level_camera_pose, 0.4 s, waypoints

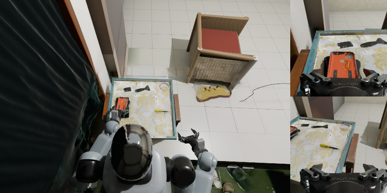R 281 1162 381, -22 58 78, 97 2 25, 101. L -195 1266 625, 8 54 84, 100 0 -9, 101. Camera 1332, 0 87 49, 100 0 0
R570791345478558578597502525101 L451817406508554584600500491101

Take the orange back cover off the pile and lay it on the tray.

L451821408508553584600500491061
